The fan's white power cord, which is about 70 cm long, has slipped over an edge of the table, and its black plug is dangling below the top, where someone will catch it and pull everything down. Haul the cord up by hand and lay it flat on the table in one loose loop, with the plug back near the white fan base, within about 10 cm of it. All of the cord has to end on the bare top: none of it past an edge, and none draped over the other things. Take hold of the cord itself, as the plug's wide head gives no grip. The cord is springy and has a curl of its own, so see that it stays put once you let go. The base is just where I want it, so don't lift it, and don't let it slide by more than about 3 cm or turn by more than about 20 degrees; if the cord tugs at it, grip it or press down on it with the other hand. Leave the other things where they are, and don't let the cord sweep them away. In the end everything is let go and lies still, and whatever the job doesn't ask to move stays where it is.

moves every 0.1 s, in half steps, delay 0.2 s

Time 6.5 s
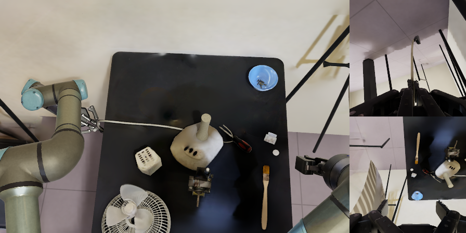C563 R580725337508585551401502512087 L428881427583544466548476585005

L461400518530532557496
L457390520533536564496
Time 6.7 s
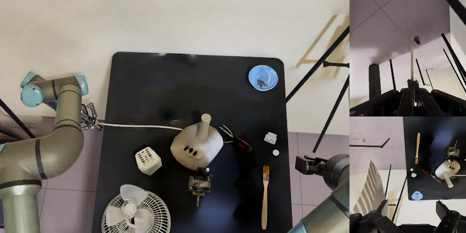C563 R580725337508585551401502512087 L426876428575554463555478580005

L456376522536538566496
L460374520539536563496
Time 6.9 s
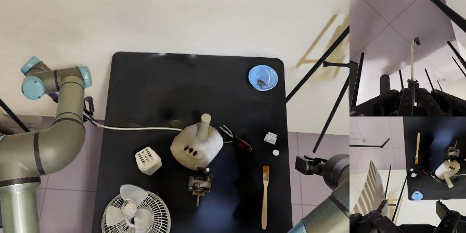C563 R580725337508585551401502512087 L422867429560571462567482572005

L473370520541532551496
L483368520544532543496
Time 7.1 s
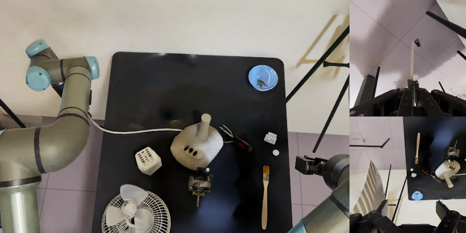C563 R580725337508585551401502512087 L417856431539585466578489561005

L497364518546530531496
L504364517549528526496
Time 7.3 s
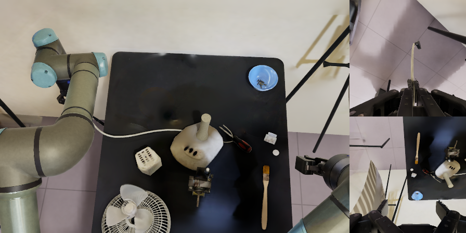C563 R580725337508585551401502512087 L415844433521594475585495552005

L509364518548528519496
L511364518548528517496
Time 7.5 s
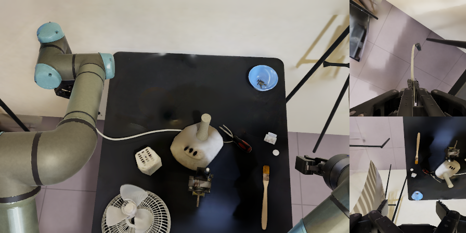C563 R580725337508585551401502512087 L414832435509599488590497543005

L518370517546532515496
L524376516545536513496
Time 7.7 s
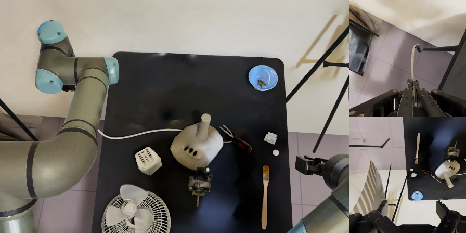C563 R580725337508585551401502512087 L415819436503600503594497534005

L542396517539548508496
L556412517536558503496
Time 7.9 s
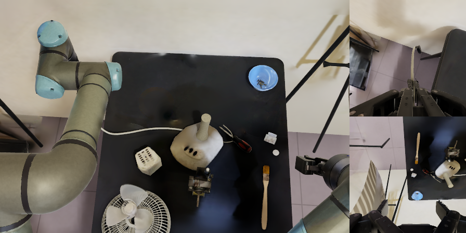C563 R580725337508585551401502512087 L416807438499598517597497524005

L576438518529572498496
L586450517525582496496
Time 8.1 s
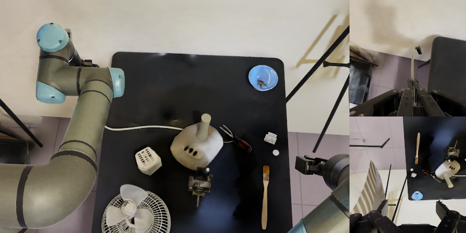C563 R580725337508585551401502512087 L420798439500595530600497508005

L597464517521590493496
L599466515520590491496
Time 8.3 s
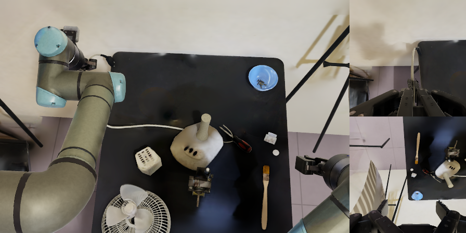C563 R580725337508585551401502512087 L426792441509592537599497485005

L603474514517592493496
L605486512513592492496
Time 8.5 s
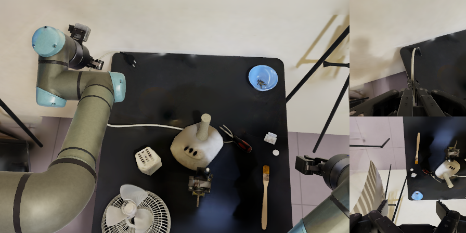C563 R580725337508585551401502512087 L435788442522589539590497457005

L610498507509592493496
L616506506505592493496
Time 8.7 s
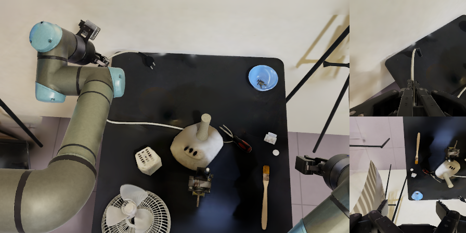C563 R580725337508585551401502512087 L444785443535587536574498432005

L621514500503594494496
L621518500501594496496
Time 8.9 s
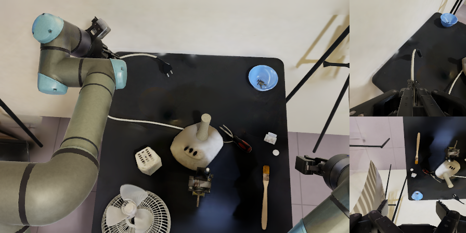C563 R580725337508585551401502512087 L454785444546585526551499414005

L619520500501592496496
L617522500499590496496
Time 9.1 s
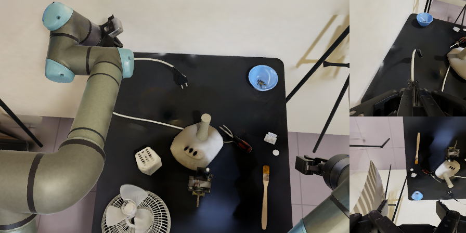C563 R580725337508585551401502512087 L465786444553584512523499403005

L605520500499582496496
L595520498499572496496
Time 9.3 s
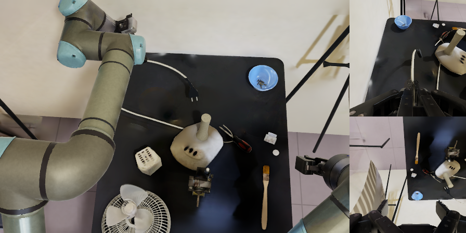C563 R580725337508585551401502512087 L476787444555583496494499400005

L569514500500552498496
L551512500500538498496
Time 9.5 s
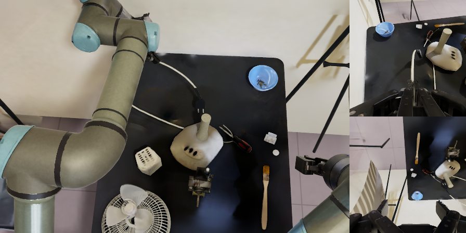C563 R580725337508585551401502512087 L485788444554582482468499405005

L524510500500518500496
L512508498498508500496
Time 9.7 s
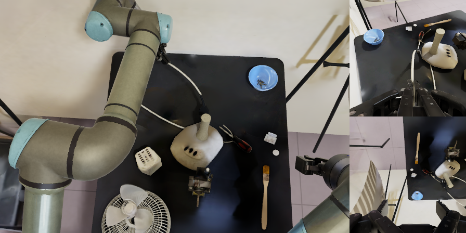C563 R580725337508585551401502512087 L491789444551582473453500412005

L502506498
L502504498
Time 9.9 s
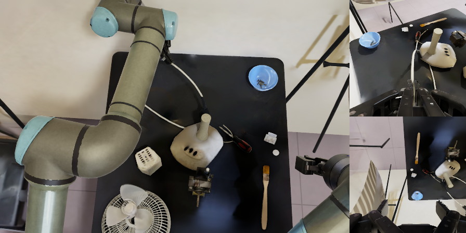C563 R580725337508585551401502512087 L493789444549582471449500414005

L502506500
L502506500
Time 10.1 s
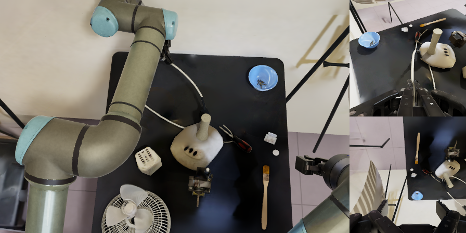C563 R580725337508585551401502512087 L493789444549582470449500414005

L502506500
hold
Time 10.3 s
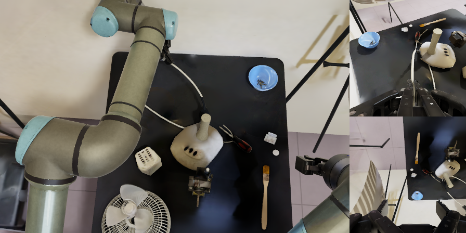C563 R580725337508585551401502512087 L493790444549582470449500414005

hold
hold
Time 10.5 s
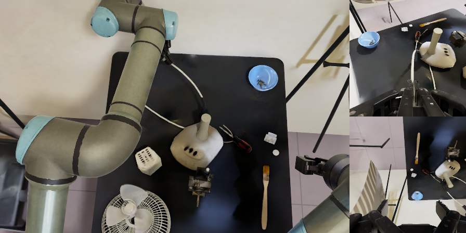C563 R580725337508585551401502512087 L493790444549582470448500414005

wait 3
L501500508505500497496
L499500518509498493496
L497502536516496486496
L491502547521496483496
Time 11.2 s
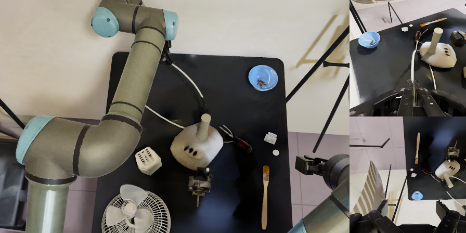C563 R580725337508585551401502512087 L494790445550582471448501414005

L489516547522496485496
L486534540518496489496
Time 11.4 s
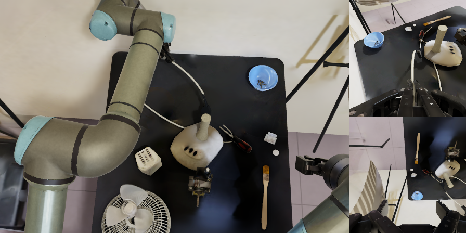C563 R580725337508585551401502512087 L493791448554581476450508414005

L482560528511498496496
L481572521508498501496
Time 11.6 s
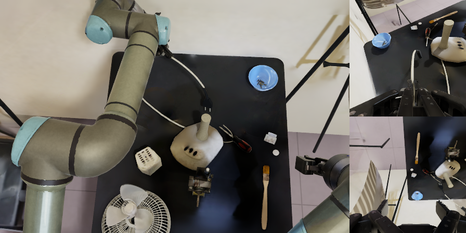C563 R580725337508585551401502512087 L493793452558580482451516414005

L480586513505500505496
L478588511505498507496
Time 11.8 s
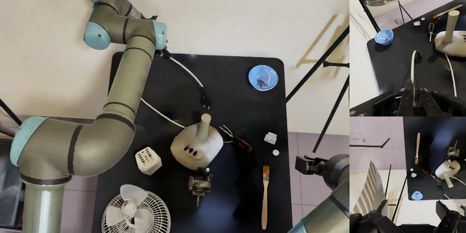C563 R580725337508585551401502512087 L491798455559579485452520415005

L476588511505500507496
L476588511505500509496
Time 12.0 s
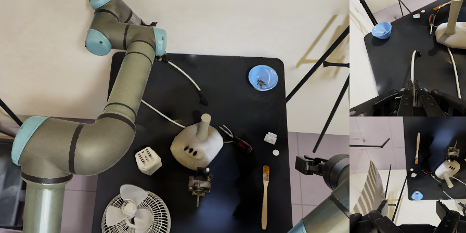C563 R580725337508585551401502512087 L490806456558581487451521415005

L476582511506500511496
L478578509508498513496
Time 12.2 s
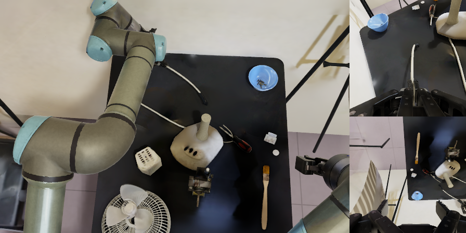C563 R580725337508585551401502512087 L488814457556582488451521415005

L483564505506498511496
L491554503505500509496
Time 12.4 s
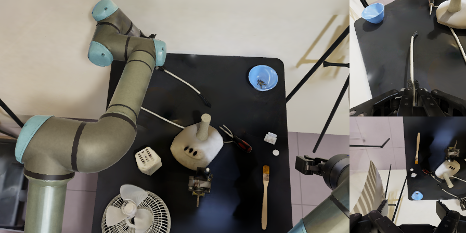C563 R580725337508585551401502512087 L486822458553584490450521416005

L494534501
L498524500
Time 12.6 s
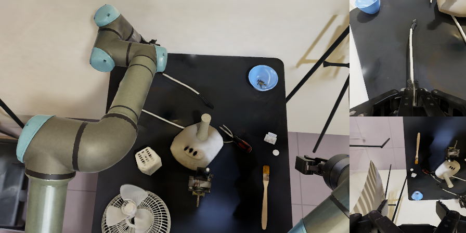C563 R580725337508585551401502512087 L485827458550586492450521416005

L498510500
L498506500
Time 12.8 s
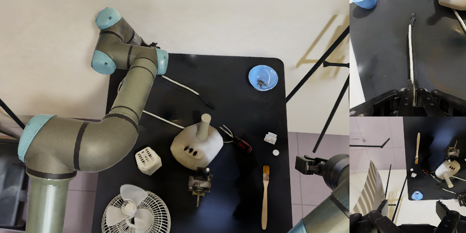C563 R580725337508585551401502512087 L484830458548587492449521416005

hold
hold
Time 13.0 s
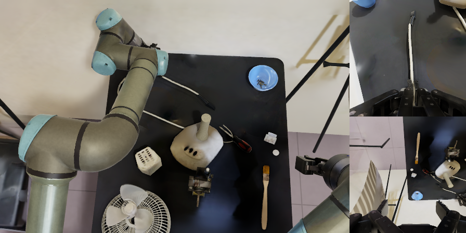C563 R580725337508585551401502512087 L484831458548587492449521416005

L500500500500500500526
L500498500500500500526
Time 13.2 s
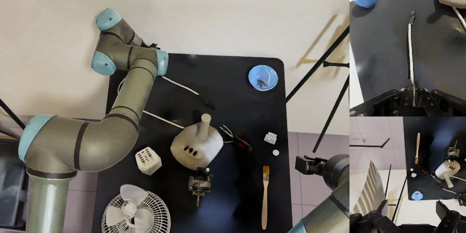C563 R580725337508585551401502512087 L484831458548587492449521416005

L500496500500500500527
L500494500500500500515
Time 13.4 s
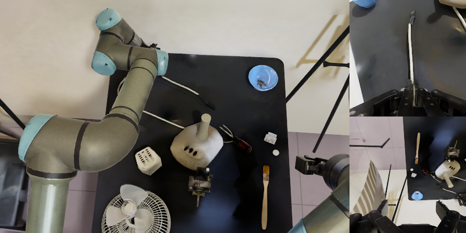C563 R580725337508585551401502512087 L484831458548587492449521416011

L498482500
L496470499
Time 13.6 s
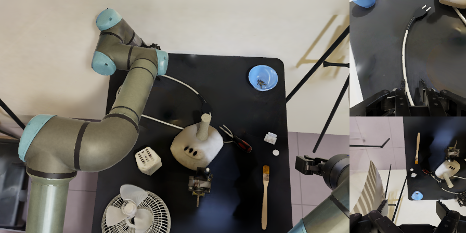C563 R580725337508585551401502512087 L484831458548587492449521416030

L490442497500500500505
L487422494500498500505
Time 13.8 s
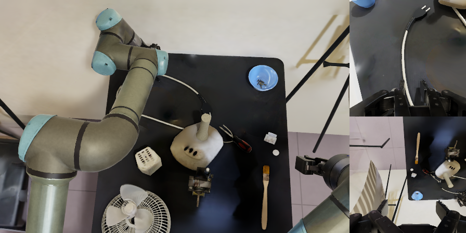C563 R580725337508585551401502512087 L484831458548587492449520416032

L482396485498496502510
L479384481498496502505
